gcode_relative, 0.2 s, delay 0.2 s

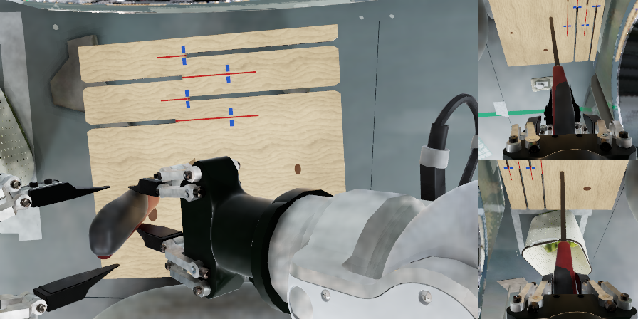R 434 -20 515, -1 73 -69, -100 -3 -2, 29. L 430 -7 573, 6 -63 -77, 100 3 5, 57. Camera 529 -159 954, -13 13 -98, -4 -99 -12

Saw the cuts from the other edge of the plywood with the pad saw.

T1 G91 G1 X0.0 Y0.0 Z0.0 A0.0 B0.0 C0.0 S0.0
T2 G91 G1 X0.5 Y-3.9 Z-4.4 A0.0 B0.0 C0.0 S56.5
